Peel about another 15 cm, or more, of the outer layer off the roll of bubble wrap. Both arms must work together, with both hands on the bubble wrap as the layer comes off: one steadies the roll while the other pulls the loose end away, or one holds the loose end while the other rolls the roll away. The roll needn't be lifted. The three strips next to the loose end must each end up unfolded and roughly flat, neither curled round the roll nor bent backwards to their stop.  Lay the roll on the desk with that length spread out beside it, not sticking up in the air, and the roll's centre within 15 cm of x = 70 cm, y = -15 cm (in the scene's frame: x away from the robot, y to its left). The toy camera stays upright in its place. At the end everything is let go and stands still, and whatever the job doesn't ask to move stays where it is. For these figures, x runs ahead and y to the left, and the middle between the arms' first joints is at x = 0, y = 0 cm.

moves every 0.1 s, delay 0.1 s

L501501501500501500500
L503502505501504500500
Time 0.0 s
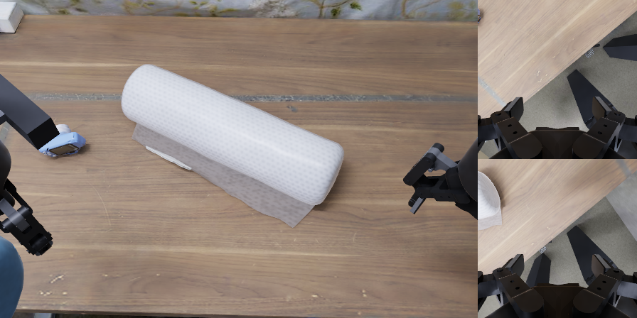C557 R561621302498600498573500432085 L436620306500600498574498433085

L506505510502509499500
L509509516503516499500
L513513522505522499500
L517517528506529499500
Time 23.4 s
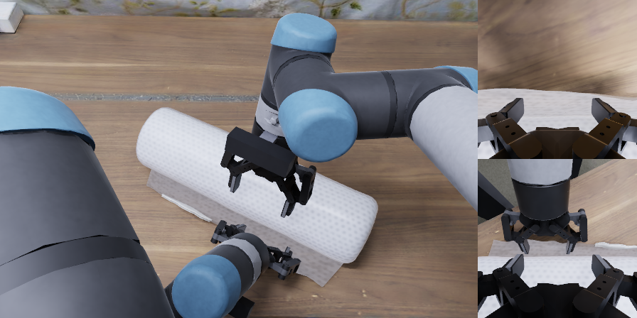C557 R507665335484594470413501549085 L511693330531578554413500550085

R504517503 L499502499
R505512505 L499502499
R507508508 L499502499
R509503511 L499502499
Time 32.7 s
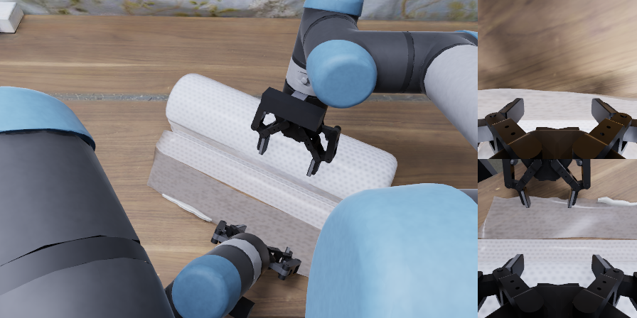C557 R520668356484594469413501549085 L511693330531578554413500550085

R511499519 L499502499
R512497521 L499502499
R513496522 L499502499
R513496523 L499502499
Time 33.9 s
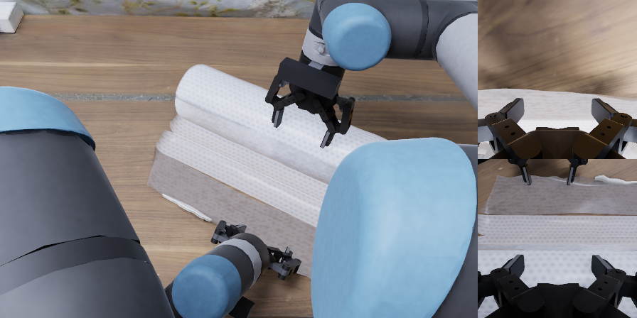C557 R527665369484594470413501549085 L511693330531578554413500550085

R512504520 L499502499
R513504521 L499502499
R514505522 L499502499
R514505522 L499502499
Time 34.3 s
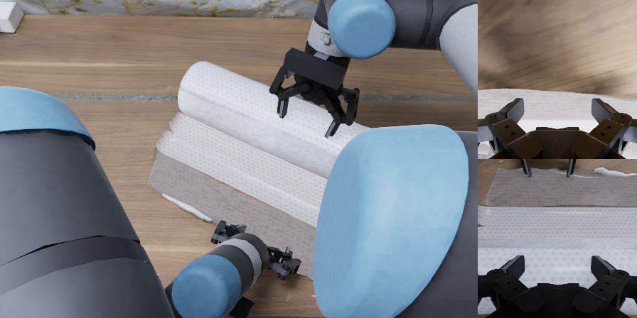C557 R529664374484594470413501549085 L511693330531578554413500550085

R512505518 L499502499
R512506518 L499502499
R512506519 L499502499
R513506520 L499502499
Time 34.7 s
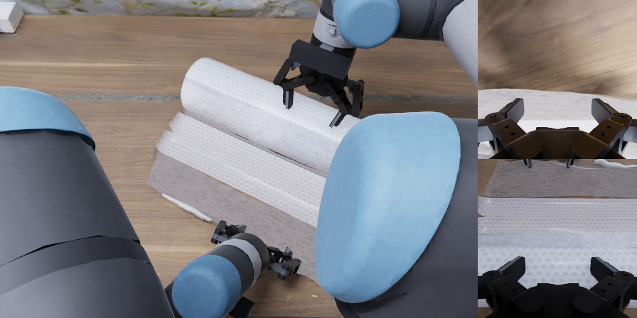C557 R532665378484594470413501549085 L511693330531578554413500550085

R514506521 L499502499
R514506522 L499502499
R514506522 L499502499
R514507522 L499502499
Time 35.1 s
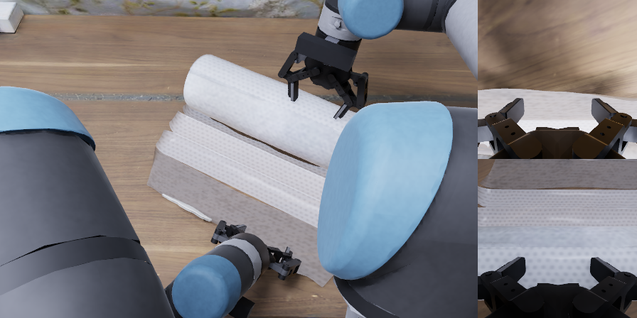C557 R535665383484594470413501549085 L511693330531578554413500550085

R514507522 L499502499
R514508521 L499502499
R513508520 L499502499
R512507518 L499502499
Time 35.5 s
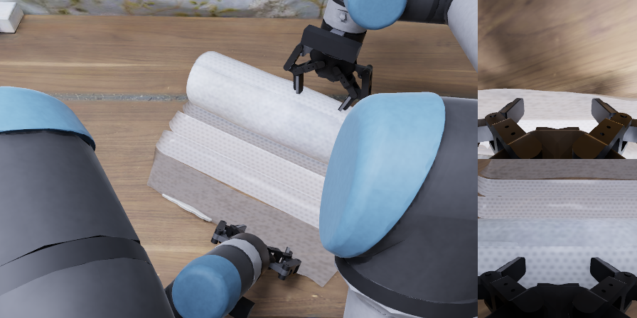C557 R537666388484594470413501549085 L511693330531578554413500550085

R510507516 L499502499
R509506514 L499502499
R507505510 L499502499
R506503508 L499502499
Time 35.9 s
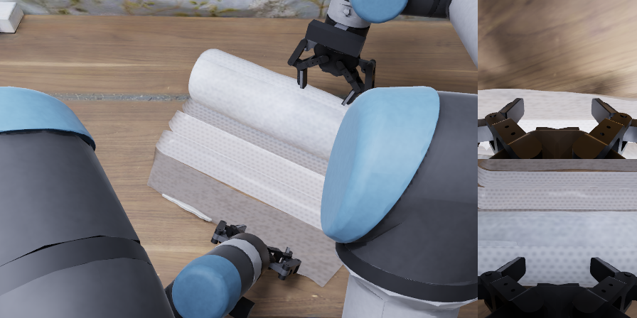C557 R539667391484594470413501549085 L511693330531578554413500550085

R504500505 L499502499
R503497503 L499502499
R503493502 L499502499
R502489501 L499502499
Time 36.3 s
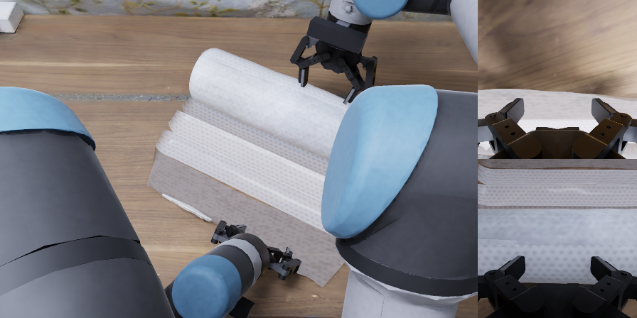C557 R540666392484594470413501549085 L511693330531578554413500550085

R504486504 L499502499
R506483507 L499502499
R506484509 L499502499
R506488508 L499502499
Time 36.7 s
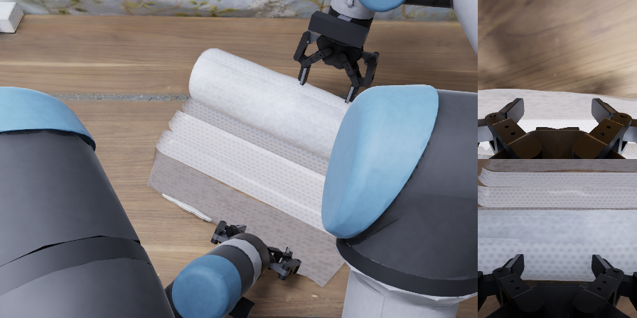C557 R540662393484594469413501549085 L511693330531578554413500550085

R505493506 L499502499
R504497504 L499502499
R503500503 L499502499
R502501502 L499502499
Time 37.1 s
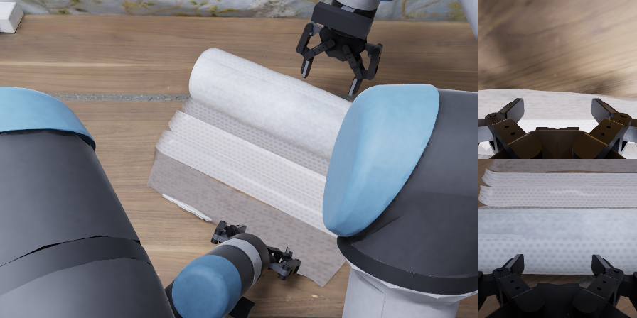C557 R541660394484594469413501549085 L511693330531578554413500550085

R501502502 L499502499
R501502501 L499502500
L499502500
L499502499
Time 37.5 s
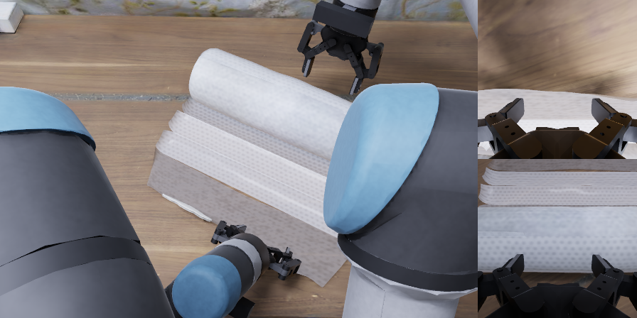C557 R542661394484594469413501550085 L511693330531578554413500550085

L499502499
L499502499
L499502499
L499502500
R497497495502500499500 L499502500
R494495490503500498500 L499502500
R492492486505500497500 L499502499
R490489483506500497500 L499502499
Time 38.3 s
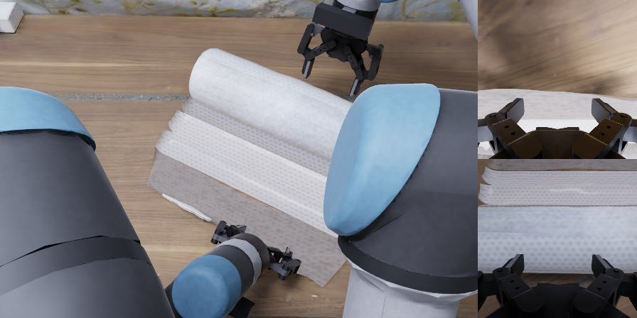C557 R541661393485594471413501550085 L511693330531578554413500550085

R489487482506500497500 L499502499
R489487482506500497500 L499502500
R488490481506500497500 L499502500
R488494480506500497500 L499502500
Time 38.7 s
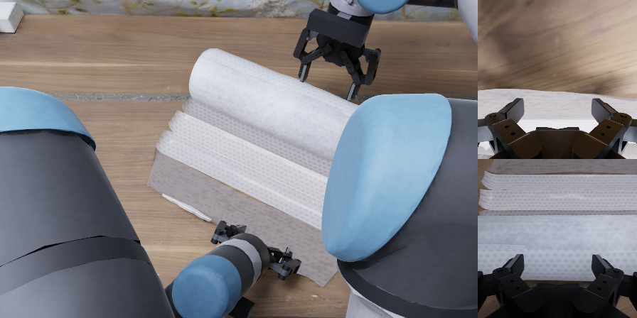C557 R539659389487596475413501550085 L511693330531578554413500550085

R487497480505500497500 L499502499
R487499479505500497500 L499502499
R487500479505500497500 L499502500
R487500479505500497500 L499502500
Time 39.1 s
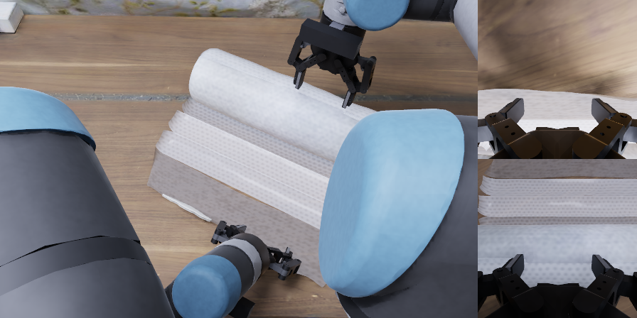C557 R536659384489597479413501550085 L511693330531578554413500550085

R487501478506500497500 L499502500
R488500481505500498500 L499502500
R488503482505500498500 L499502500
R489505483505500498500 L499502499
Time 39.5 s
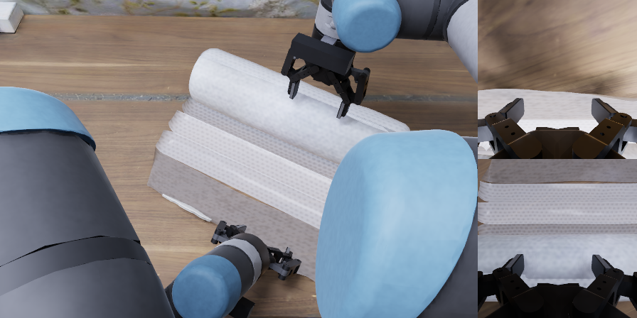C557 R533659379491598483413501550085 L511693330531578554413500550085

R489507483505500497500 L499502499
R489509482505500497500 L499502500
R489510482505500497500 L499502500
R489510482505500497500 L499502500
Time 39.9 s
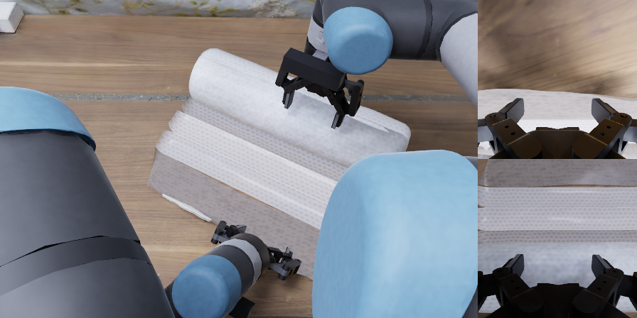C557 R531662375494599487413501550085 L511693330531578554413500550085

R488511482505500497500 L499502500
R489510482505500498500 L499502500
R489512483505500498500 L499502500
R490514484505500498500 L499502500
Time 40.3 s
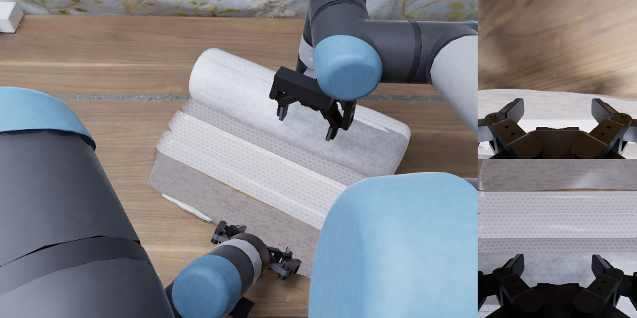C557 R529665371496599490414501550085 L511693330531578554413500550085

R491515485505500497500 L499502500
R491516486505500497500 L499502500
R492517487505500497500 L499502500
R492517487505500497500 L499502500
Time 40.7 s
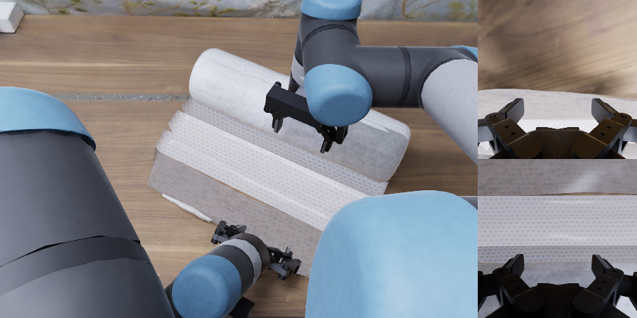C557 R527669368498600494414501550085 L511693330531578554413500550085

R492517487505500498500 L499502500
R492517487505499498500 L499502500
R493513490504499498500 L499502500
R494514493 L499502500
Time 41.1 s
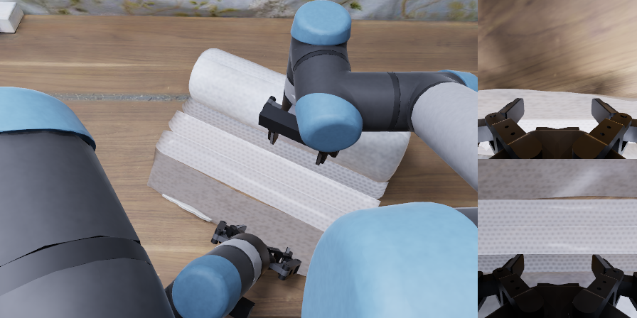C557 R525674365500600498413501550085 L511693330531578554413500550085

R496515495 L499502500
R496518496 L499502500
R497521497 L499502500
R497523497 L499502500
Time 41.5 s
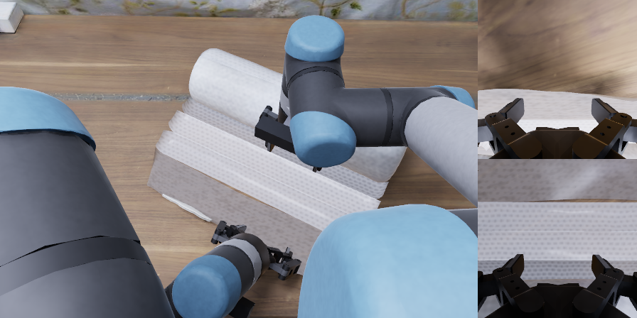C557 R524678364501600499413501550085 L511693330531578554413500550085

R497523497 L499502500
R498522497 L499502500
R498520497 L499502500
R498516498 L499502500
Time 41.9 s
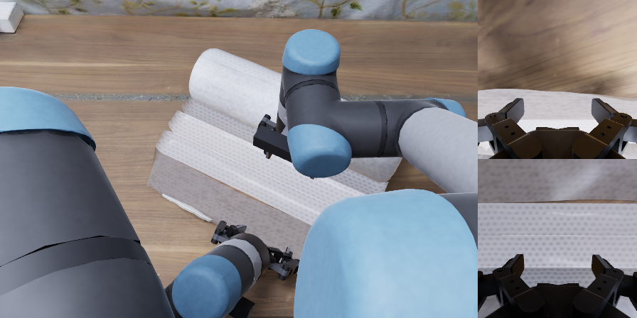C557 R524683363501600500413501550085 L511693330531578554413500550085

R498514498 L499502500
R498513499 L499502500
R498513499 L499502500
R499513499 L499502500
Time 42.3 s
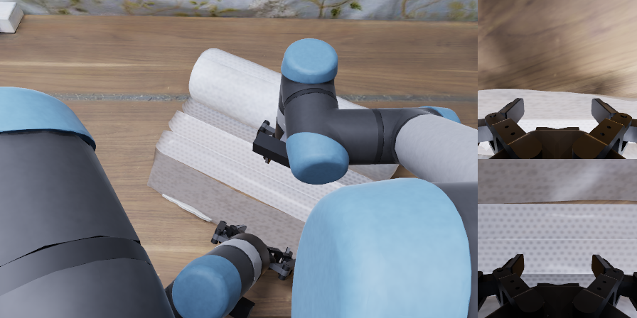C557 R524686363501600500413501550085 L511693330531578554413500550085

R499512499 L499502500
R499511499 L499502500
R499510499 L499502500
R499509499 L499502500
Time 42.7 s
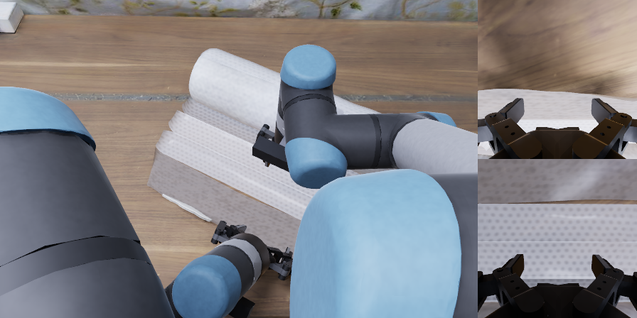C557 R524689363501600500413501550085 L511693330531578554413500550085

R499508499 L499502500
R499508499 L499502500
R499507499 L499502500
R499507499 L499502500
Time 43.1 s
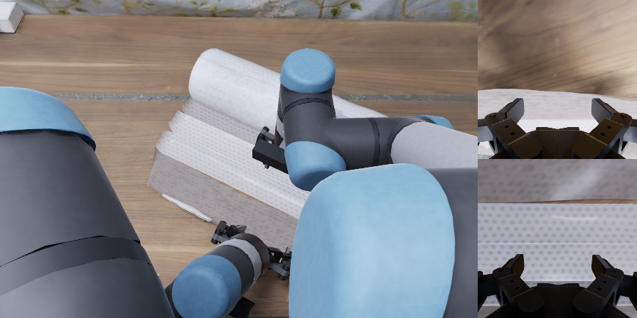C557 R524691363501600500413501550085 L511693330531578554413500550085

R499506499 L499502500
R499506499 L499502500
R499506499 L499502500
R499506499 L499502500
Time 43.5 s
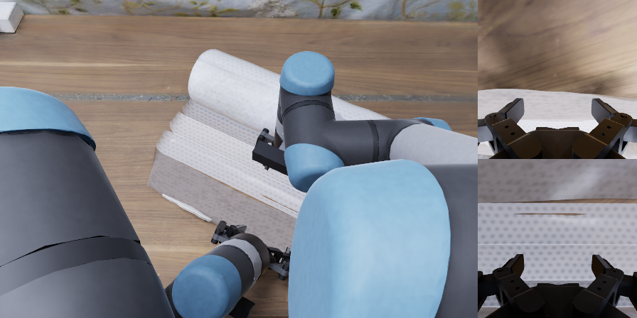C557 R524692363501600500413501550085 L511693330531578554413500550085

R499506499 L498502500
R499505499 L498502500
R499505499 L499502500
R499505499 L499502500
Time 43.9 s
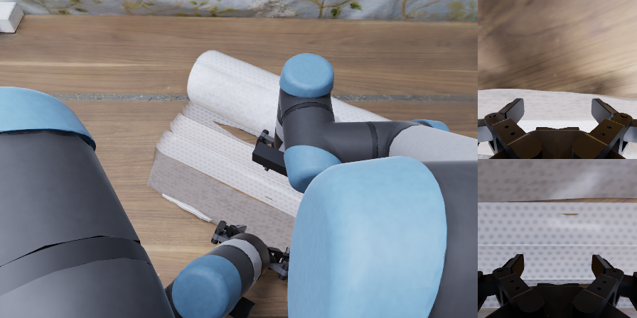C557 R524693363501600500413501550085 L511693330531578554413500550085

R499506499 L498502500
R499506499 L498502500
R499505498 L498502499
R499504498 L498502499
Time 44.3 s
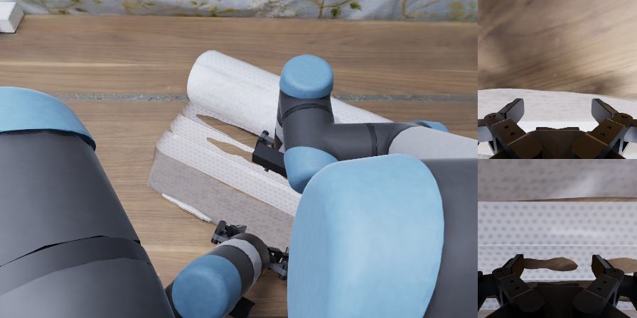C557 R524694363501600500413501550085 L511693330531578554413500550085

R499503498 L498502499
R499503498 L498502500
R499503498 L498502500
R499503498 L498502500
R499503498 L498502499
R499503498 L498502499
R499503498 L498502499
R499503498 L498502500
R499503498 L498502500
R499503498 L498502500
R499503498 L498502499
R499503498 L498502499
R499499498 L498498499
R499495498 L498494500
R499489498 L498488499
R499484498 L498483498
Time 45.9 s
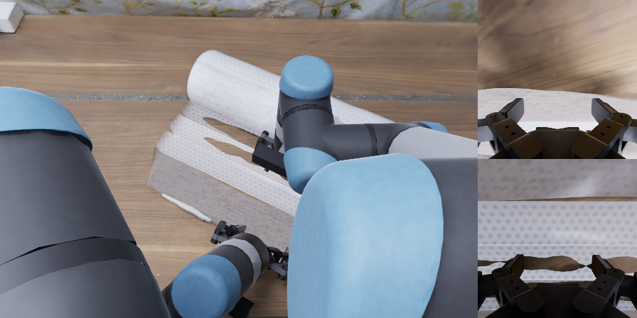C557 R524693363501600500413501550085 L511693330531578554413500550085

R499479499 L498479498
R499476500 L498477497
R499479501 L498481498
R499478501 L497481496
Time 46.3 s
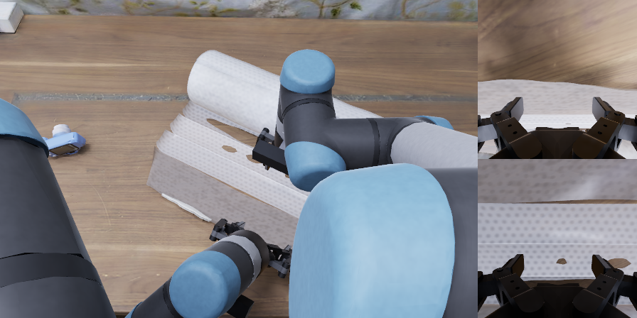C557 R524689362501600499413501550085 L511688329531579554414500550085

R499477501 L497481495
R499475502 L496479494
R499473502 L495478493
R499472502 L495477493
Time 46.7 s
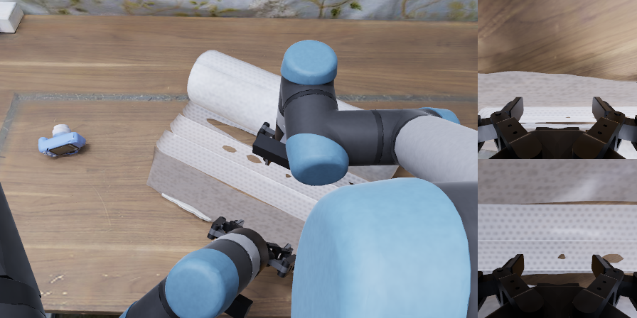C557 R524685362501600499413501550085 L510684328531579554414500550085

R499471502 L495477492
R499472501 L495477493
R499472501 L495477492
R499472501 L495477492
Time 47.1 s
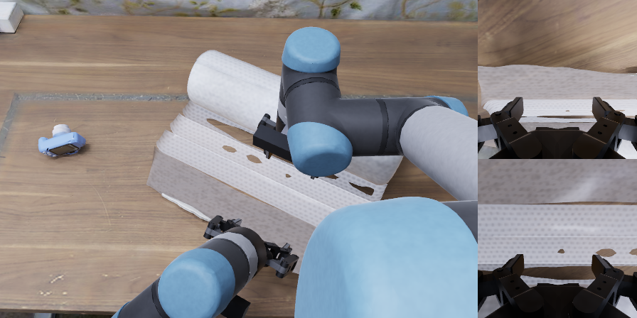C557 R524679362501600499413501550085 L509678326531579554414500550085

R499471501 L495477492
R499471502 L495476492
R499471502 L494476492
R499471501 L494476492
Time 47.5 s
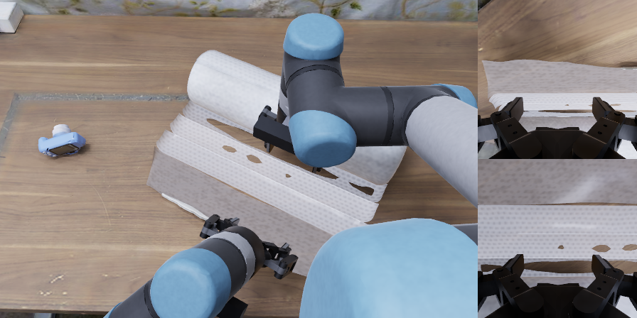C557 R524673362501600499413501550085 L508673324531579554414500550085

R499471501 L494476492
R499477501 L495482494
R499483501 L497487496
R499488501 L498492498
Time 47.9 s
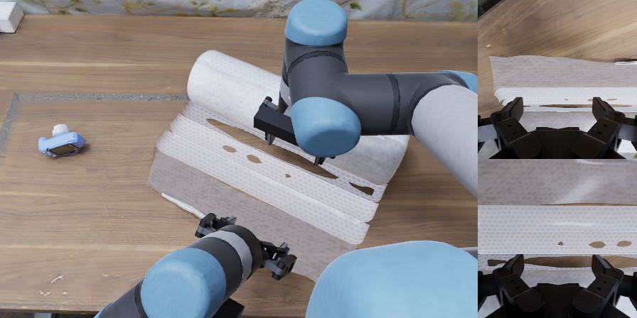C557 R524668362501600499413501550085 L507668322531579554414500550085

R499492501 L499496499
R499495501 L499498500
R499497501
hold
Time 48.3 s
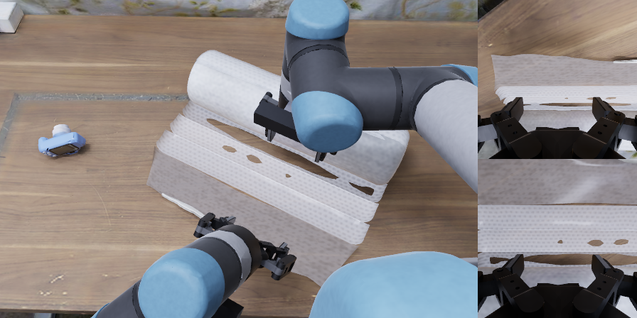C557 R524666363501600499413501550085 L506667322531579554413500550085

hold
hold
hold
hold
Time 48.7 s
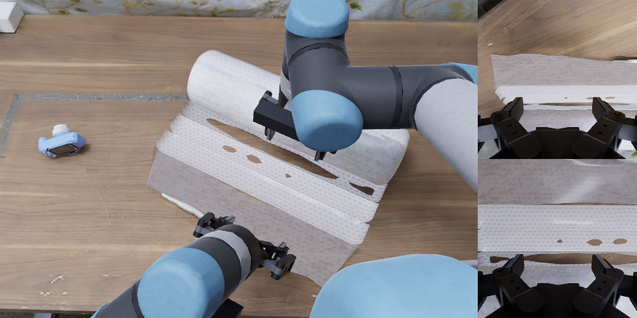C557 R524665363501600500413501550085 L506667322531579554413500550085

hold
hold
R500502500
R500502499
